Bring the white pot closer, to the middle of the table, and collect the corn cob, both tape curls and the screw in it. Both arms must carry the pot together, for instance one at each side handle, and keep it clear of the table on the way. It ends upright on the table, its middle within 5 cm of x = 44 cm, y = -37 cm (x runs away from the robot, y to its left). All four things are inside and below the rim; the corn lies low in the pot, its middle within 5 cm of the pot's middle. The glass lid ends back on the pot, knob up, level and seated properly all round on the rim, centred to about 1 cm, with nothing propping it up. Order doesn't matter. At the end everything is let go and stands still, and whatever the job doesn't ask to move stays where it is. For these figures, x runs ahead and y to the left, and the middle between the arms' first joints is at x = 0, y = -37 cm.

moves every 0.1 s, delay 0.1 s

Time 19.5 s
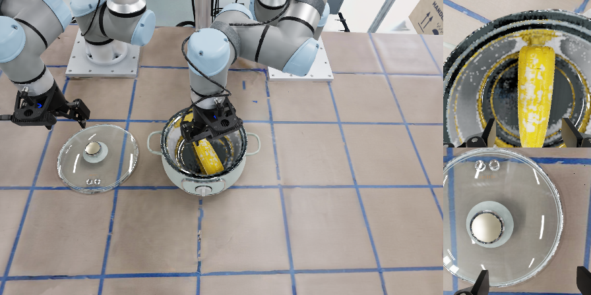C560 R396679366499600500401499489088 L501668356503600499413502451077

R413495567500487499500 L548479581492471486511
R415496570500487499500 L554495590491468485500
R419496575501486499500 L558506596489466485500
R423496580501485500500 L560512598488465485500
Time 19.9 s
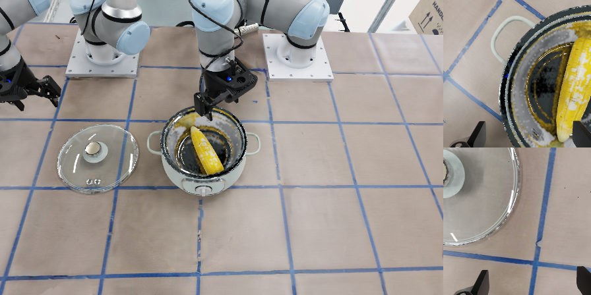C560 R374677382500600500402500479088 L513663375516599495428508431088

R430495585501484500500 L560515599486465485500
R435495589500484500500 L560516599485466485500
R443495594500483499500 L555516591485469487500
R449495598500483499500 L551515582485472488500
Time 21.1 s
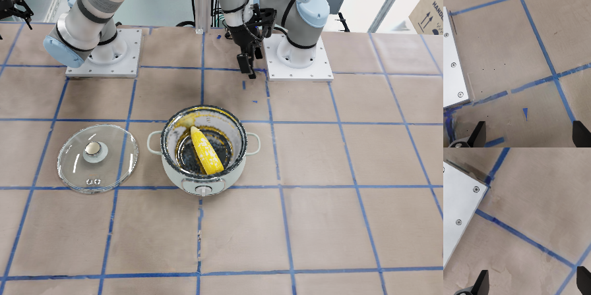C560 R342671453500600500420500440088 L537669416540591488471500404088

R519495600500484500500 L500501502
R522496591500486499500
R520498571500489499500
R517499554500492499500
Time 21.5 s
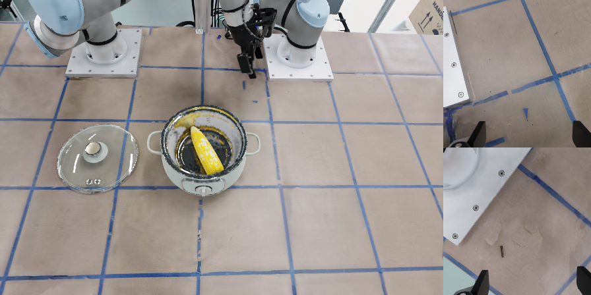C560 R345670477500600500429500430088 L537669416540591488471500404088

R511499535500495500500 L500501501
R507499521499497500500
R504500511
R502500505
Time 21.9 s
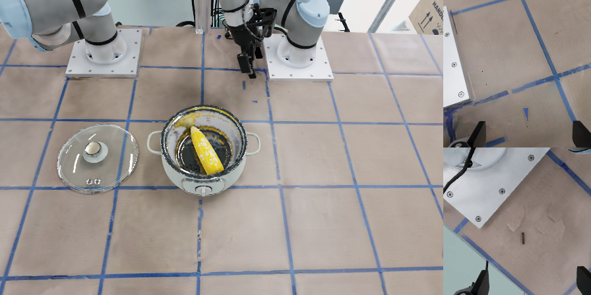C560 R348669485500600501432500427088 L537669417540591488471500404088

R501501502
hold
hold
hold
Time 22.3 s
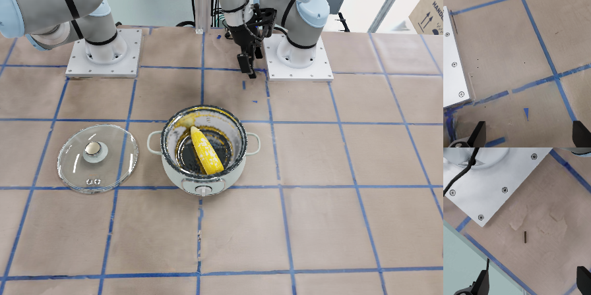C560 R348669486500600500432500427088 L537669417540591488471500404088

hold
hold
R500508499500500500460 L500507500500499500460
R500515499500500500460 L500515499500499499460
R499536499500500500460 L500536497500497499460
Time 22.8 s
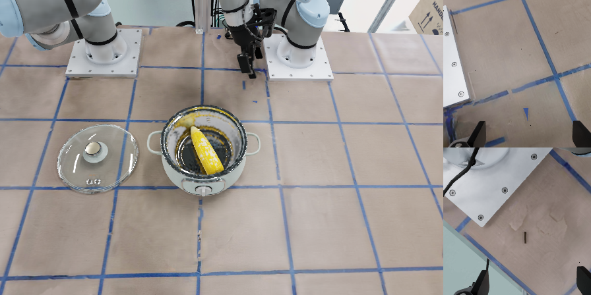C560 R348670486500600500432500427088 L537670417540591488471500404088

R499554499 L501555495500496499490
R499569499500500500460 L505570494500497500460
R499579499500500500467 L510579494500497500466
R500570498500500500482 L511570496500498500480
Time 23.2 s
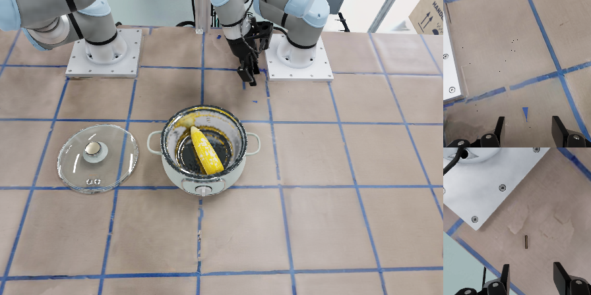C560 R348683486500600500432500427048 L537683415541591489474500403048

R500558498500500500482 L511558497500499500484
R501540498501500500488 L509540498500500500487
R501527498 L507527499500500500494
R501516499 L505516499
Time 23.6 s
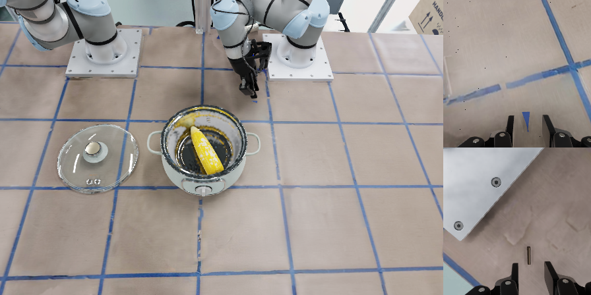C560 R348696486500600500432500427030 L540696415540591489475499403033

R501509499 L503509499
R500505499 L502504500
R500503499 L502502500
hold
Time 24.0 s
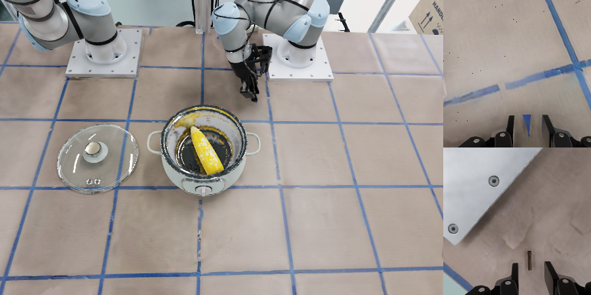C560 R348698485500600500432500427030 L540698415540591489475499403032

hold
hold
hold
hold
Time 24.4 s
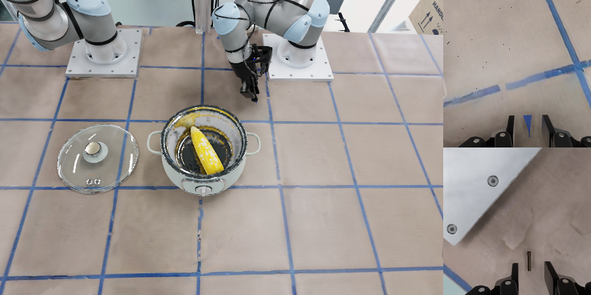C560 R348699485500600501432500427030 L541699415541591489475500403032

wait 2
R500505501 L503505499
R500510501 L505510498
R500515501 L507514497
R500517501 L508516497
R500516500 L507515498
R500513500 L506512498
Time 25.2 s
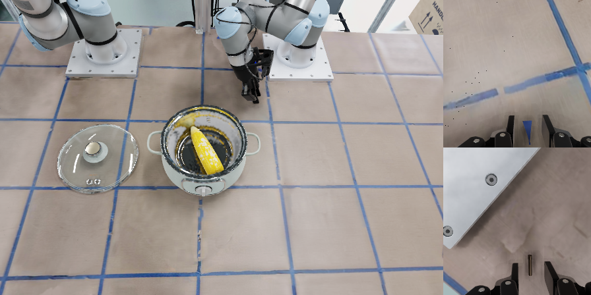C560 R348702485500600501432500427030 L542702414541591489475500403032

R500509500 L504508499
R500505500 L502505499
R500503500499500500470 L501503500500500500468
R501501500499500500470 L500502500500500500468
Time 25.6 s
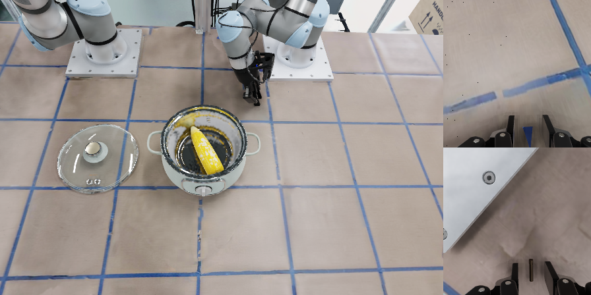C560 R348704485500600500432500427030 L543704414541591489475500403032

R500501500499500500470 L500501500500500500468
hold
R500500500500500500480 L500501501501500500475
R500500500500500500495 L500501501501500500489
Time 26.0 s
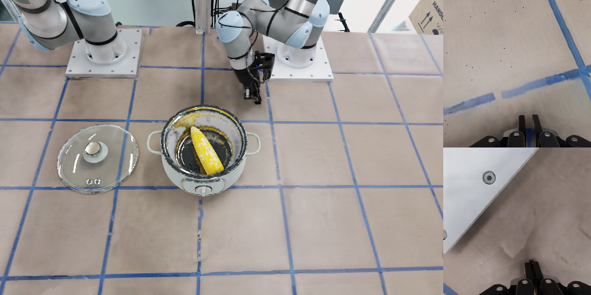C560 R348705485500600500432500427003 L543704413541591488474499403010

R500494500 L498493503501500500491
R500488500 L497487503501500500491
R500472500 L494471503500500500491
R500456501 L491456502
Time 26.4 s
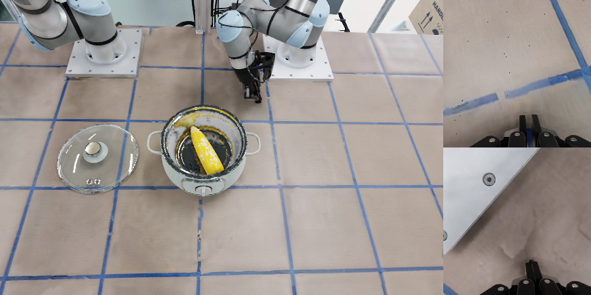C560 R348703485500600500432500427003 L543702414541591490474501403010

R500436501 L488438503
R500420501 L485423503
R500417500 L485419504
R500417499 L485420504
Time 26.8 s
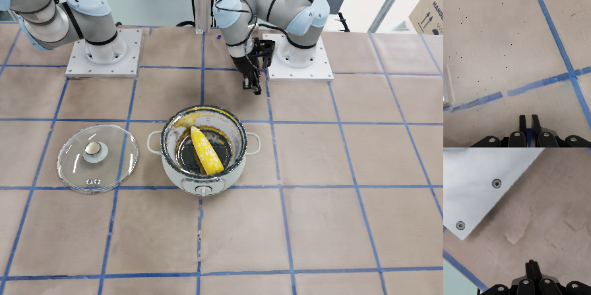C560 R348688486500600500432500427003 L540688415541590489474500403010

R501432499 L488434504
R501447499 L490448503
R501465499 L494466502
R501479500 L496479501
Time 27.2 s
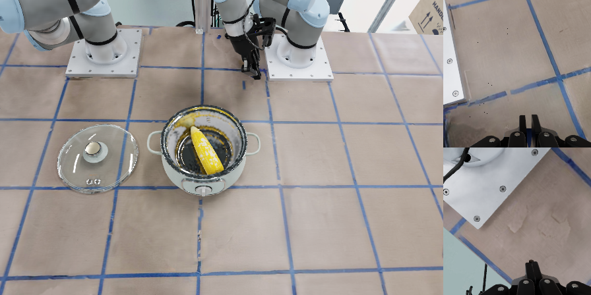C560 R348673485500600500432500427003 L538673415541590489474500403010

R500488500 L497488501
R500494501 L498493500
R500496501 L498496500
R500498501 L499497500
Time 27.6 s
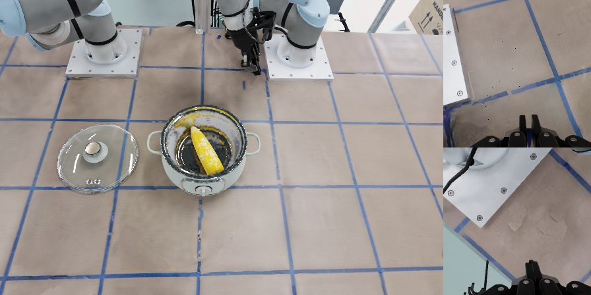C560 R348670485500600500432500427003 L537670416541590489474500403010

R500498501 L499498500
L499498500
L499498500
L499498500
L499498500
L499498500
L499498500
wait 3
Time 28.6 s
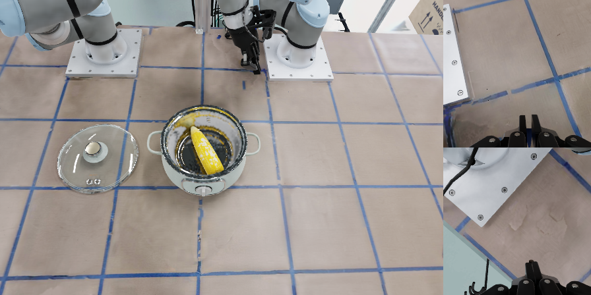C560 R348670485500600500432500427003 L537670416541591489474500403010

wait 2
L498499494500498501491
L495498489499497503491
R500500493500498500497 L487493473498491507491
R499499486 L480489458497487510491
R499497467500493500497 L470483438497480514491
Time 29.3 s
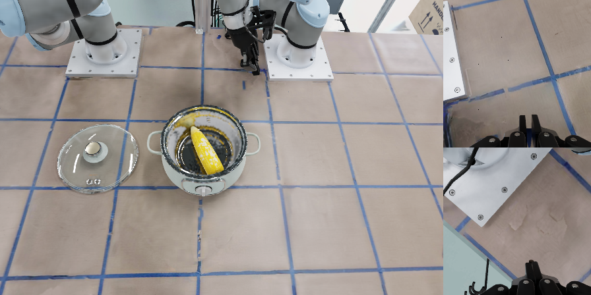C560 R348669485500600500432500426003 L535669412538592490478498402010

R498496449500491500497 L463478422496475518491
R498494427500486500497 L457474410496471520491
R498492410500483500497 L454472403497468522491
R501491399500481500497 L452473399498466522491
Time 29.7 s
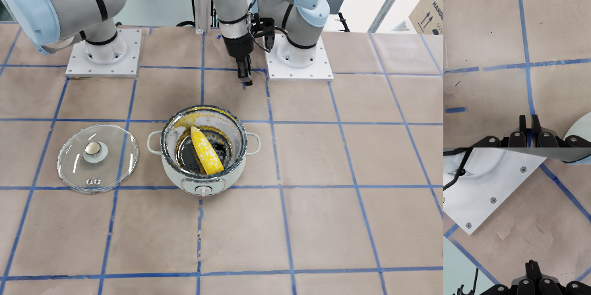C560 R347668472500600500439500421003 L526663393526596493500493400010

R504489392500479500497 L451476397500465522491
R511489389500479500497 L456493406501468520491
R516489388500478500497 L460509415502471518491
R524489388500478500497 L469539433502477514491
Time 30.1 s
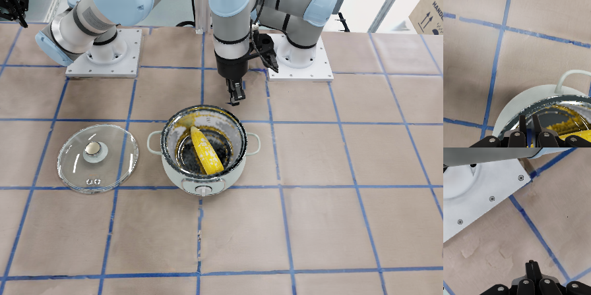C560 R348666446500600500453500411003 L515659370509600498529495404010

R531489389500478500497 L476564447502482511491
R541489392500478500497 L485580465501488507491
R548489395500478500497 L491588479501493504491
R558489400500478500497 L496578490501496502491
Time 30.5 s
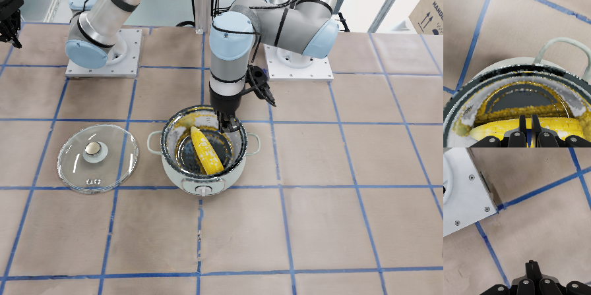C560 R357663416500600500473500404003 L509676357501600500542499409010

R565489405500478500497 L499564496
R574490412500479500497 L500543499
R580490417500479500497 L501527500
R587490425500480500497 L501515501500500500523
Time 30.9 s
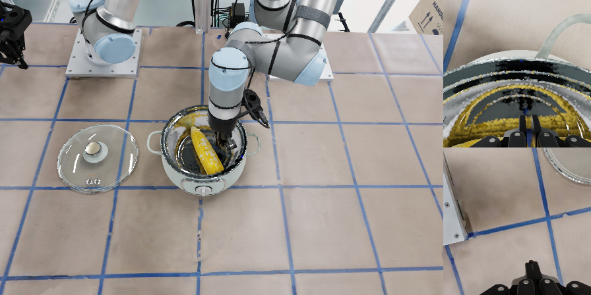C560 R371660397500600500488500401003 L508687356500600500543500410010

R592491430500481500497 L502508501500500500523
R598491438500482500497 L502497501500500500523
R601492444500483500497 L501487500500500500523
R605493450500484500497 L501464500500500500521
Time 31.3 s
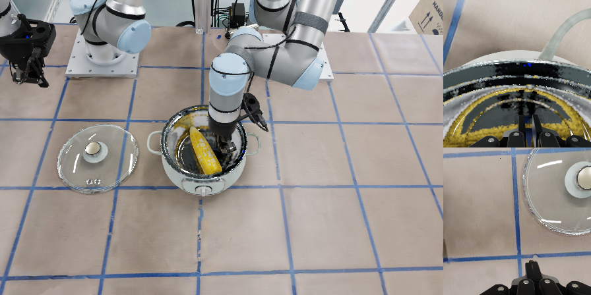C560 R394658380500600500504500400003 L509689357500600500544500410027

R607493455500485500497 L501443500500500500505
R609493459500486500497 L501425508
R610493462500487500497 L501415516
R611494464500487500497 L501424538499500501500
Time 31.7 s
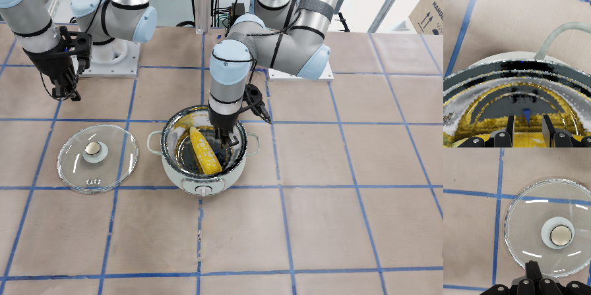C560 R419656370500600500517500401003 L509676357500600500544500410033

R611494465500487500497 L501436558
R611494465500487500497 L502459580499500503500
R611494465500486500497 L503479597499500503500
R611497465500486501497 L504493608499501504500
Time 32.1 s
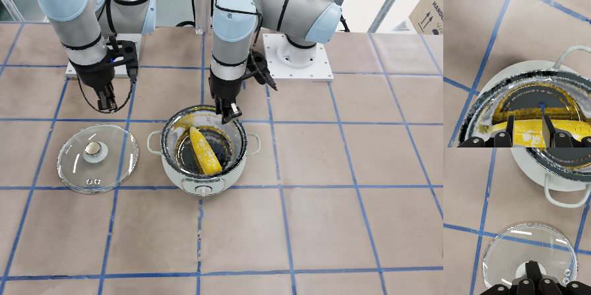C560 R445655361500600500527500404003 L509662372499600499544500410033

R611501465500486501497 L504501614498501504500
R603517467500488501497 L504505616498501504500
R596533470500489500497 L504508617498501504500
R577557476500491500497 L504509618498500504500
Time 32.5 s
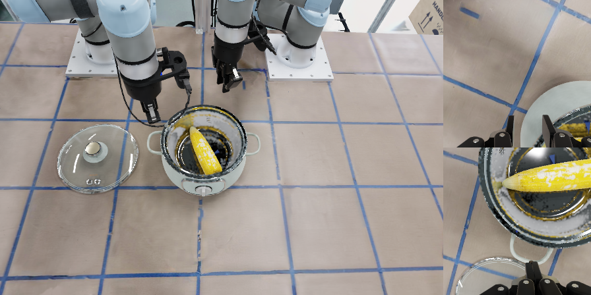C560 R471656353500600500538501407003 L509662399495600498543500410033

R560577482500493500497 L505509618498500504500
R539587489500495500497 L505510618498500504500
R524590494 L505510618498500503500
R512577499 L505510618499501503500
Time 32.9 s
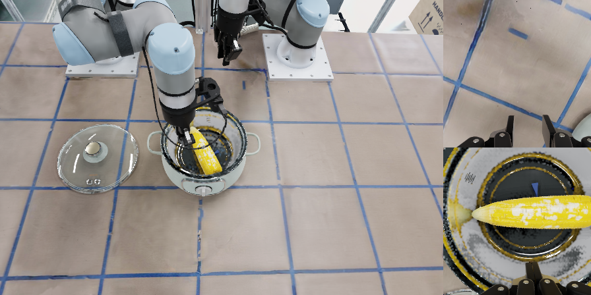C560 R484674349500600500543500410003 L509664427492600496543500410033

R506562500 L506510618499501503500
R503541501 L506510617499501503500
R501525501 L507510617498500504500
R501514502500500500529 L507510617498500504500
